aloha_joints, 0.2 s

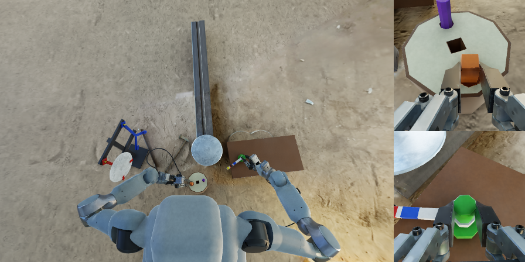R joints -87 28 19 94 37 -2 -24, 398 -321 200, 59 48 -64, 64 -77 1, 22. L joints 50 -39 34 -90 -14 -10 40, 230 27 139, -8 -82 -57, -100 10 0, 19. Camera 79 -26 1516, 36 1 -93, 0 -100 -1
[0.867, -0.683, 0.593, -1.574, -0.236, -0.177, 0.690, 0.18, -1.520, 0.485, 0.331, 1.642, 0.651, -0.043, -0.427, 0.22]

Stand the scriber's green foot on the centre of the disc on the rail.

[0.866, -0.683, 0.593, -1.579, -0.237, -0.172, 0.691, 0.33, -1.566, 0.433, 0.379, 1.709, 0.687, -0.076, -0.414, 0.00]
